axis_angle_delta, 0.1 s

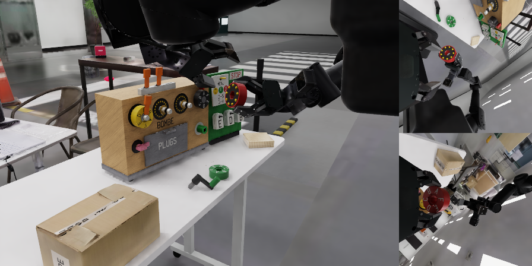R 291 37 302, 60 79 11, 43 -45 78, 66. L 283 108 377, -30 -86 -41, -69 -10 72, 80. Camera -128 780 500, 55 -76 -33, -81 -58 0

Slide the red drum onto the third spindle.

right position: 1.3 -1.9 -1.9; rotation: -0.89 0.46 -0.05 9.0; gripper: 5.5
left position: 0.6 1.2 0.4; rotation: 0.70 -0.16 0.69 0.6; gripper: 8.0
